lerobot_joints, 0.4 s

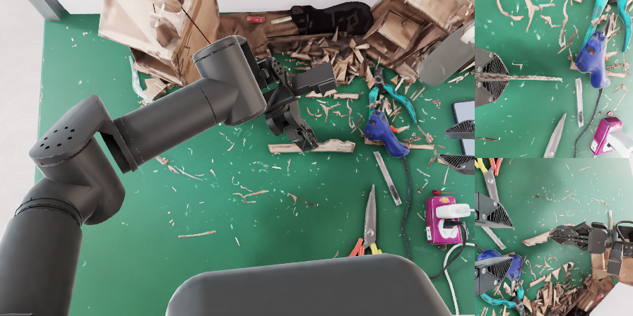R joints -29 -113 64 -121 -52 -8 38, 309 -333 220, 22 61 -76, 94 -34 0, 39. L joints -54 9 -77 -72 27 50 -51, 354 -133 31, -32 -55 -77, -93 0 38, 7. Camera 155 32 870, 20 0 -98, -1 -100 0
{"right_j1.pos": -29.1, "right_j2.pos": -113.2, "right_j3.pos": 64.5, "right_j4.pos": -121.1, "right_j5.pos": -52.0, "right_j6.pos": -7.8, "right_j7.pos": 38.2, "right_grip.pos": 36, "left_j1.pos": -53.6, "left_j2.pos": 9.0, "left_j3.pos": -77.1, "left_j4.pos": -72.4, "left_j5.pos": 27.5, "left_j6.pos": 49.9, "left_j7.pos": -51.1, "left_grip.pos": 6}

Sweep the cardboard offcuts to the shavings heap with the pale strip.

{"right_j1.pos": -29.1, "right_j2.pos": -113.2, "right_j3.pos": 64.5, "right_j4.pos": -121.1, "right_j5.pos": -52.0, "right_j6.pos": -7.8, "right_j7.pos": 38.2, "right_grip.pos": 37, "left_j1.pos": -53.8, "left_j2.pos": 9.3, "left_j3.pos": -77.1, "left_j4.pos": -72.5, "left_j5.pos": 27.4, "left_j6.pos": 49.9, "left_j7.pos": -50.9, "left_grip.pos": 5}
